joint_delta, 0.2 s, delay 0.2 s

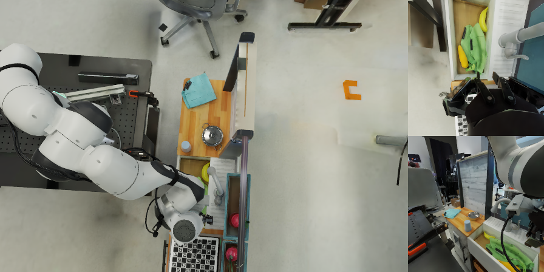R joints -30 63 -1 -83 15 149 43, 605 -346 77, 10 8 -99, 99 6 10, 43. Camera 620 -272 1318, -2 22 -98, 99 10 0

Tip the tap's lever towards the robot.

R371527629539618474430495
